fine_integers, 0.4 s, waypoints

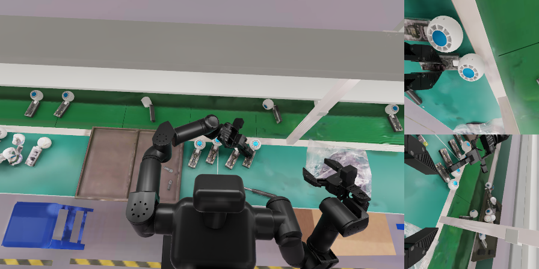R 265 -445 270, 73 34 -59, 40 -91 -2, 108. L 363 -211 55, -24 -54 -81, -32 -74 59, 18. Camera -33 44 1276, 39 0 -92, 3 -100 1
26488,-44471,27021,-25821,-5320,-12952,10780,36326,-21147,5527,24659,-5159,-1688,1765

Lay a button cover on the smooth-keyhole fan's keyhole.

26488,-44471,27021,-25821,-5320,-12952,10780,36490,-20962,5110,24646,-5245,-1705,464
